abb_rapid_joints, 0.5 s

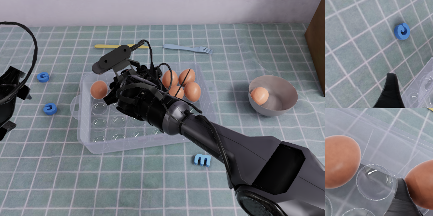R joints 50 150 -139 -44 43 39, 513 135 54, 77 17 -62, 42 -87 27, 47. L joints 0 76 -59 11 40 -67, 357 337 143, 56 9 -82, 75 -47 47, 55. Camera 48 48 543, 61 1 -79, 0 -100 -2
T_ROB_R: MoveAbsJ [49.6,149.9,-139.2,-44.4,43.1,39.0], vmax, fine, tool0;
T_ROB_R: g_MoveTo 47.0;
T_ROB_L: MoveAbsJ [-0.3,75.8,-58.7,10.6,39.7,-66.8], vmax, fine, tool0;
T_ROB_L: g_MoveTo 54.7;

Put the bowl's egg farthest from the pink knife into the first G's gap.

T_ROB_R: MoveAbsJ [49.2,151.5,-140.3,-44.6,42.2,39.5], vmax, fine, tool0;
T_ROB_R: g_MoveTo 41.5;
T_ROB_L: g_MoveTo 54.6;
